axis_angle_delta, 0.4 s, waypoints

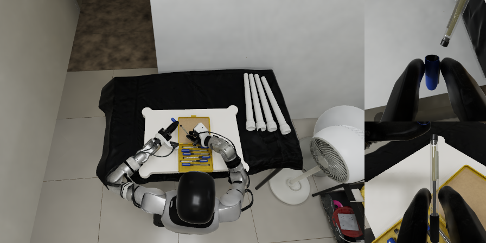R 336 28 195, 43 77 -48, 85 -52 -7, 7. L 363 96 241, 81 -58 -1, 15 23 -96, 16. Camera -119 39 1155, 48 3 -88, 10 -100 2

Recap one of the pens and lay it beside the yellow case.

right position: 0.0 0.0 0.0; rotation: -0.44 -0.44 -0.78 0.1; gripper: 0.0
left position: 0.7 -0.7 -0.6; rotation: 0.81 -0.58 0.09 18.9; gripper: 0.0
